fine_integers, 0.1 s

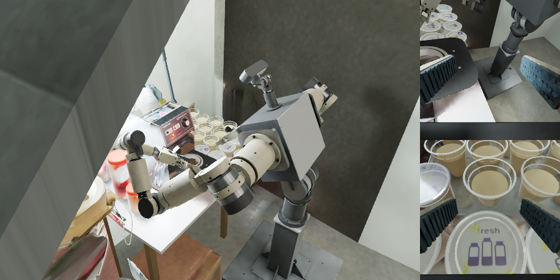R 412 -163 102, 72 -1 -69, -2 -100 0, 76. L 273 266 276, -47 -68 -56, -87 45 19, 76. Camera -393 1072 1117, 48 -67 -56, -81 -58 0
41204,-16324,10236,28878,-298,12259,7560,27335,26557,27639,12354,-18136,4255,7560

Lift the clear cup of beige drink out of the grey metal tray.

42006,-16425,9644,28873,-334,12250,7560,27335,26557,27639,12365,-18135,4234,7560
